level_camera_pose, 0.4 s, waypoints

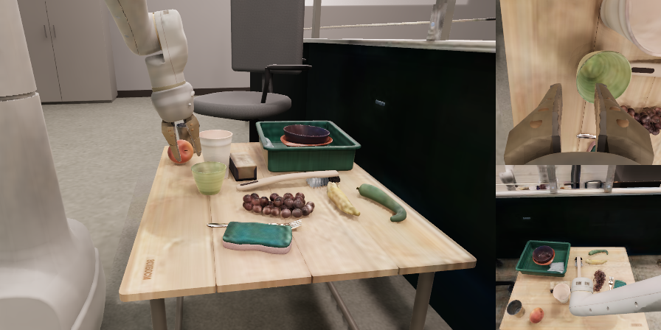R -142 258 821, 20 98 5, 95 -21 23, 35. Camera 361, 0 33 94, 100 0 0
R465564455520598505595479523035

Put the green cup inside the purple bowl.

R466570456520598505595479524036
